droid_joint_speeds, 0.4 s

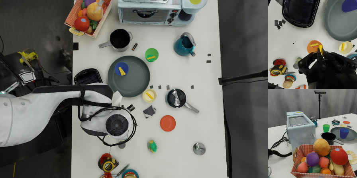R joints -18 34 -4 -108 6 144 43, 591 -233 107, 2 2 -100, 93 37 3, 11. Camera 657 -183 938, 3 7 -100, 95 -32 0

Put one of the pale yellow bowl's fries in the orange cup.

[0.01, -0.03, -0.03, -0.05, -0.03, 0.00, 0.02, 1.00]
